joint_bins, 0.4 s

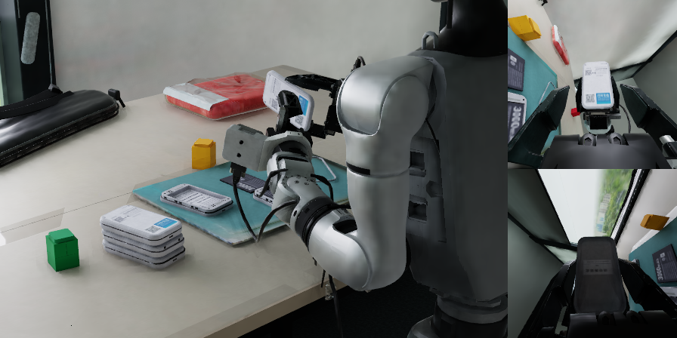R joints -17 3 -17 -12 92 48 -7, 341 -38 144, 78 60 19, 24 -1 -97, 60. L joints -5 0 -5 -16 -84 28 -2, 309 8 132, 81 -56 19, -24 -2 97, 75. Camera -626 849 550, 71 -60 -37, -65 -76 0

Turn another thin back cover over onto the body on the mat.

129 128 129 128 128 128 128 151 128 129 127 128 127 127 128 234
